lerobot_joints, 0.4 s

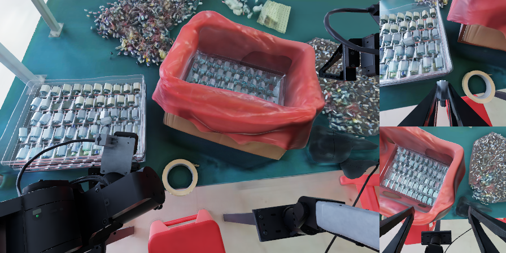R joints -13 77 98 -83 -5 -11, 276 -354 302, 47 -1 -88, -1 -100 0, 98. L joints -71 66 45 -49 -37 -55, 171 120 129, 65 -7 -76, -15 -99 -4, 19. Camera 50 16 550, 44 -11 -89, -11 -99 6
{"right_j1.pos": -12.8, "right_j2.pos": 76.8, "right_j3.pos": 97.8, "right_j4.pos": -83.4, "right_j5.pos": -5.4, "right_j6.pos": -10.6, "right_grip.pos": 100, "left_j1.pos": -70.9, "left_j2.pos": 65.8, "left_j3.pos": 45.4, "left_j4.pos": -49.4, "left_j5.pos": -36.6, "left_j6.pos": -55.0, "left_grip.pos": 20}

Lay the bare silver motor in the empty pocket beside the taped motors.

{"right_j1.pos": -12.8, "right_j2.pos": 76.8, "right_j3.pos": 97.8, "right_j4.pos": -83.4, "right_j5.pos": -5.4, "right_j6.pos": -10.6, "right_grip.pos": 100, "left_j1.pos": -51.6, "left_j2.pos": 62.0, "left_j3.pos": 50.2, "left_j4.pos": -48.7, "left_j5.pos": -26.6, "left_j6.pos": -38.3, "left_grip.pos": 8}
